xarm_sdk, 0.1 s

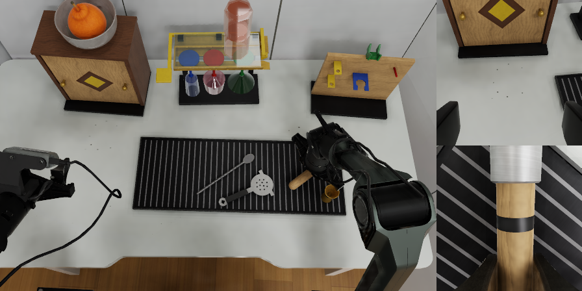R 340 -282 41, 7 -12 -99, -80 -59 2, 22. L 275 303 258, 81 -11 -57, -14 -99 -1, 69. Camera -2 -38 1001, 39 0 -92, 0 -100 0
right.set_servo_cartesian([339.6, -281.7, 41.2, 179.1, -7.7, -53.4])
right.set_gripper_position(185)
left.set_servo_cartesian([275.3, 302.9, 258.3, -179.1, -55.1, -8.6])
left.set_gripper_position(585)

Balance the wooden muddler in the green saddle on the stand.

right.set_servo_cartesian([344.4, -277.9, 79.7, 180.2, -7.9, -53.5])
right.set_gripper_position(73)
left.set_servo_cartesian([275.2, 303.0, 258.3, -179.0, -55.1, -8.6])
left.set_gripper_position(594)
